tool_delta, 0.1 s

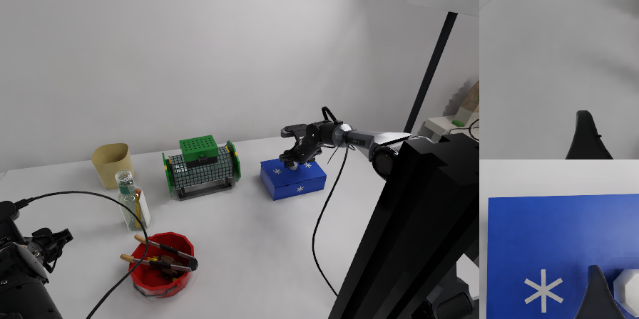R 184 558 724, -15 85 50, 96 0 29, 47. L -369 406 271, -54 61 58, 73 0 69, 44. Camera 650, 0 60 80, 100 0 0

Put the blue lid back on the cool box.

R493501506500498500502 L500500500500500500500
